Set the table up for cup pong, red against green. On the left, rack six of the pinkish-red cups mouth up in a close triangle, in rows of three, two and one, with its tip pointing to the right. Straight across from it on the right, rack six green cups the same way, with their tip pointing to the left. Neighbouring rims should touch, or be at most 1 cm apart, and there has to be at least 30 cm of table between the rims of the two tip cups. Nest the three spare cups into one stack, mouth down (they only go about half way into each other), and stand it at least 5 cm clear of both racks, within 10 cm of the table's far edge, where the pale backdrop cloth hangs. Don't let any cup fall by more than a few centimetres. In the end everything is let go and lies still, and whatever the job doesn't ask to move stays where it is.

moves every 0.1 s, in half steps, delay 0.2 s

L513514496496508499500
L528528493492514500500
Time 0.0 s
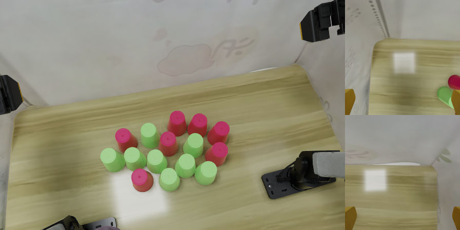C567 R583608340490588546598500522094 L411606297490587548598500522094

L560554485485532501500
L582564477485546503500
L600576467484562507500
L611588463484572509500
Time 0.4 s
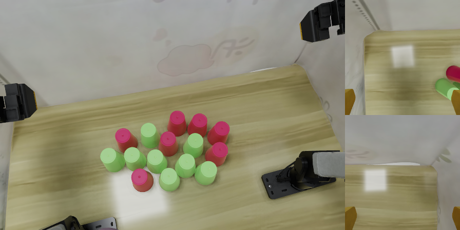C567 R583608340490588546598500522094 L418613295496591541599499511094

L614600459482582509500
L610606456480584510500
L600612456482582511480
L592614457484580509480
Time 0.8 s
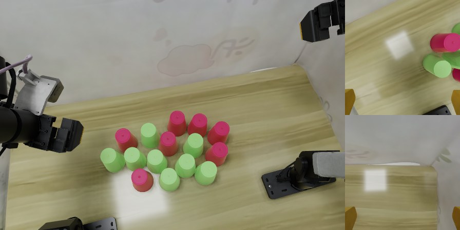C567 R583608340490588546598500522094 L438630289509595529596500471094

L566596464488562508490
L548576475493546505500
L524544490500526502500
L511522498500514502500
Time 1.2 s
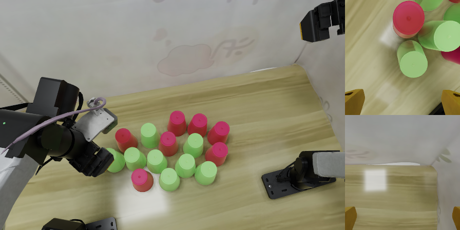C567 R583608340490588546598500522094 L452648282514598514576498435075

L504508501502506500500
L504504501
L502504500
hold
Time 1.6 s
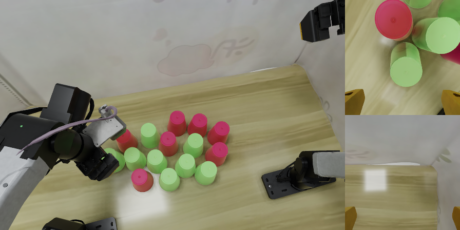C567 R583608340490588546598500522094 L454652282514598513571499430075

hold
hold
hold
hold
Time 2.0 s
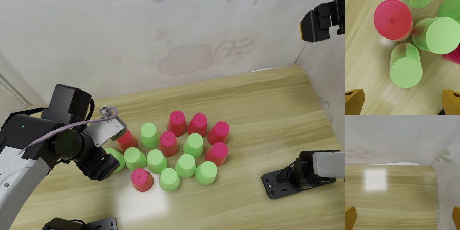C567 R583608340490588546598500522094 L455653282514598513571499429075

hold
L504508501
L506518503500498500500
L507538503
L509556504500498500500
